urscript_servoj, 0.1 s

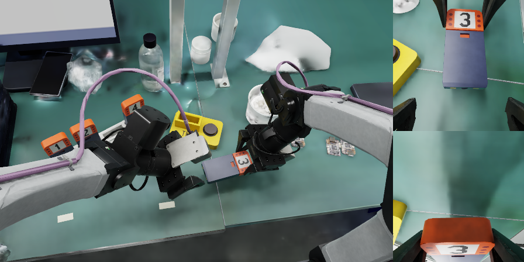R joints 7 95 56 -49 -22 90, 270 -215 69, -1 38 -93, -99 -12 -4, 53. L joints -48 108 62 -1 26 23, 260 -87 96, 9 -75 -65, -99 -14 2, 78. Camera -1 -1 707, 49 -15 -86, -16 -98 8
servoj([0.1182, 1.6525, 0.9796, -0.8624, -0.3888, 1.5660]) # right
rq_move(105) # right
servoj([-0.8372, 1.8773, 1.0765, -0.0100, 0.4525, 0.3967]) # left
rq_move(34) # left

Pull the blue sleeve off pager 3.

servoj([0.1048, 1.6620, 0.9786, -0.8837, -0.4270, 1.5710]) # right
rq_move(223) # right
servoj([-0.8865, 1.9732, 1.1964, -0.0696, 0.4370, 0.4065]) # left
